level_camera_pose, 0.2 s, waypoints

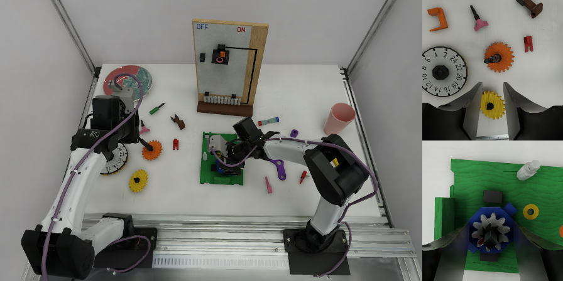R 38 926 423, -70 72 -2, -3 0 100, 58. L -260 760 460, 7 71 70, 99 0 -10, 29. Camera 962, -1 87 50, 100 1 0
R510731356430572498497500600058 L435690365507571570599500490029

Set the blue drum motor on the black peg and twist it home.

R509730355429571498496499600017 L435690365507571570599500490030
